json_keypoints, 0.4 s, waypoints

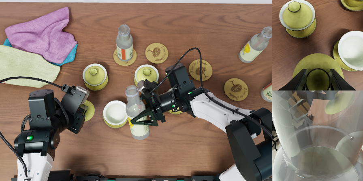R 222 38 136, -30 93 -24, 81 11 -57, 60. L 242 206 148, 57 -33 -75, -49 -87 2, 27. Camera 23 45 913, 34 -2 -94, 0 -100 2
{"right": {"points": [257.2, -72.6, 164.9, 189.1, 33.9, 159.5, 254.4, 42.9, 113.3]}, "left": {"points": [173.7, 245.6, 238.1, 229.9, 185.1, 147.9, 253.2, 226.4, 147.2]}}

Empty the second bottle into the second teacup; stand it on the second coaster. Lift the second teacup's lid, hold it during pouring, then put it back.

{"right": {"points": [245.6, -53.2, 152.9, 170.6, 46.6, 150.8, 222.6, 61.3, 108.6]}, "left": {"points": [175.9, 249.5, 249.9, 237.1, 192.1, 162.3, 255.2, 222.1, 162.3]}}
